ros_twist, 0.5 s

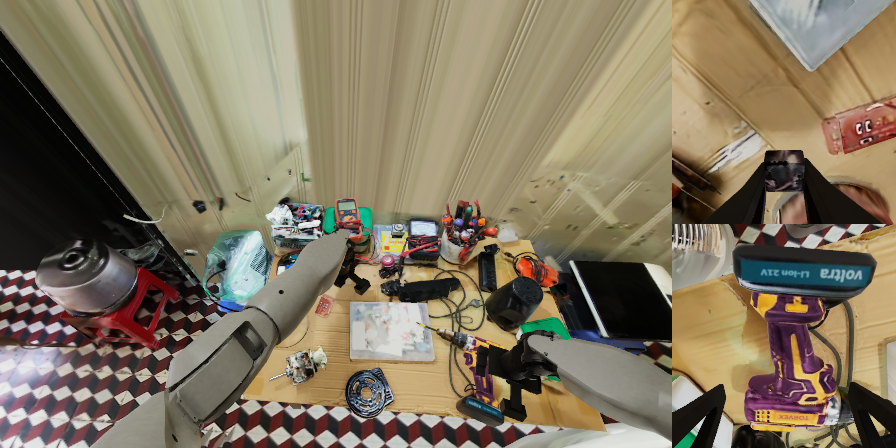R 326 -324 108, 1 0 -100, 33 94 0, 90. L 612 65 56, 0 1 -100, -73 69 0, 25. Base. Camera 159 63 936, 62 1 -79, 0 -100 -2

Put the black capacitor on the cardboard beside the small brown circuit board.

right_twist: {linear: {x: 0.000, y: 0.000, z: 0.000}, angular: {x: 0.00, y: 0.00, z: 0.00}}
right_gripper: {position: 0.090}
left_twist: {linear: {x: 0.015, y: 0.005, z: -0.038}, angular: {x: -0.03, y: 0.01, z: 0.03}}
left_gripper: {position: 0.012}
cmd_vel: {linear: {x: 0.000, y: 0.000}, angular: {z: 0.000}}
